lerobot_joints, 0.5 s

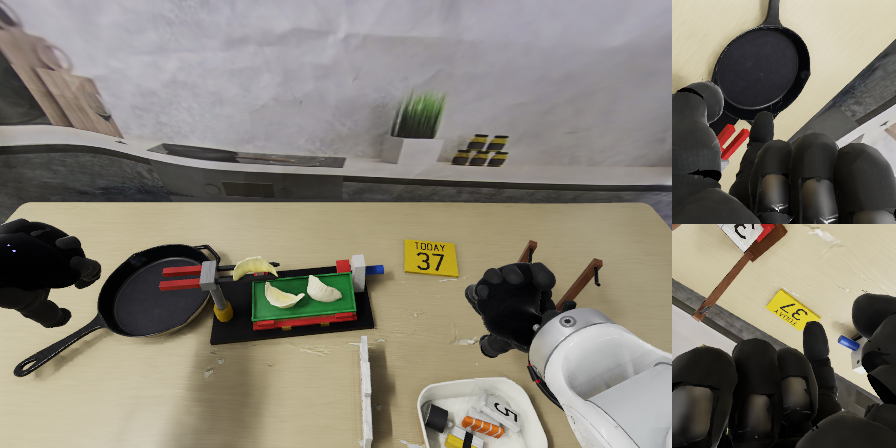R joints -104 -50 78 -130 -81 8 41, 402 -212 168, 6 9 -99, -99 14 -5, 29, tips -41 -145 185, -24 -178 186, -26 -129 97, -21 -133 86, 2 -125 79. L joints 95 -59 -104 -127 68 -35 -62, 413 332 222, 0 8 -100, 100 0 0, 33, tips -39 128 201, -18 166 196, -20 121 110, -9 124 99, -1 121 84. Camera 163 -12 615, 70 1 -72, 0 -100 -1
{"right_j1.pos": -103.6, "right_j2.pos": -50.0, "right_j3.pos": 78.1, "right_j4.pos": -130.2, "right_j5.pos": -80.6, "right_j6.pos": 7.7, "right_j7.pos": 41.0, "right_grip.pos": 31, "right_thumb_x.pos": -40.8, "right_thumb_y.pos": -144.8, "right_thumb_z.pos": 185.0, "right_index_x.pos": -23.5, "right_index_y.pos": -177.7, "right_index_z.pos": 186.1, "right_middle_x.pos": -25.6, "right_middle_y.pos": -129.2, "right_middle_z.pos": 97.4, "right_ring_x.pos": -20.9, "right_ring_y.pos": -133.4, "right_ring_z.pos": 86.3, "right_little_x.pos": 2.0, "right_little_y.pos": -124.8, "right_little_z.pos": 79.2, "left_j1.pos": 94.7, "left_j2.pos": -58.7, "left_j3.pos": -104.1, "left_j4.pos": -126.7, "left_j5.pos": 68.2, "left_j6.pos": -35.2, "left_j7.pos": -62.1, "left_grip.pos": 34, "left_thumb_x.pos": -38.9, "left_thumb_y.pos": 127.9, "left_thumb_z.pos": 201.1, "left_index_x.pos": -18.0, "left_index_y.pos": 165.7, "left_index_z.pos": 196.3, "left_middle_x.pos": -20.3, "left_middle_y.pos": 121.2, "left_middle_z.pos": 109.5, "left_ring_x.pos": -8.7, "left_ring_y.pos": 123.6, "left_ring_z.pos": 98.9, "left_little_x.pos": -0.5, "left_little_y.pos": 121.5, "left_little_z.pos": 84.1}

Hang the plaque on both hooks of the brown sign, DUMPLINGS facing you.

{"right_j1.pos": -89.3, "right_j2.pos": -58.6, "right_j3.pos": 55.4, "right_j4.pos": -130.2, "right_j5.pos": -102.8, "right_j6.pos": 7.6, "right_j7.pos": 60.8, "right_grip.pos": 42, "right_thumb_x.pos": -44.9, "right_thumb_y.pos": -140.8, "right_thumb_z.pos": 186.2, "right_index_x.pos": -27.0, "right_index_y.pos": -182.8, "right_index_z.pos": 188.1, "right_middle_x.pos": -25.6, "right_middle_y.pos": -129.2, "right_middle_z.pos": 97.4, "right_ring_x.pos": -20.9, "right_ring_y.pos": -133.4, "right_ring_z.pos": 86.3, "right_little_x.pos": 2.0, "right_little_y.pos": -124.8, "right_little_z.pos": 79.2, "left_j1.pos": 94.7, "left_j2.pos": -58.7, "left_j3.pos": -104.1, "left_j4.pos": -126.7, "left_j5.pos": 68.2, "left_j6.pos": -35.2, "left_j7.pos": -62.1, "left_grip.pos": 34, "left_thumb_x.pos": -38.6, "left_thumb_y.pos": 127.1, "left_thumb_z.pos": 201.2, "left_index_x.pos": -18.3, "left_index_y.pos": 166.3, "left_index_z.pos": 196.6, "left_middle_x.pos": -20.3, "left_middle_y.pos": 121.2, "left_middle_z.pos": 109.5, "left_ring_x.pos": -8.7, "left_ring_y.pos": 123.5, "left_ring_z.pos": 98.9, "left_little_x.pos": -0.5, "left_little_y.pos": 121.5, "left_little_z.pos": 84.2}
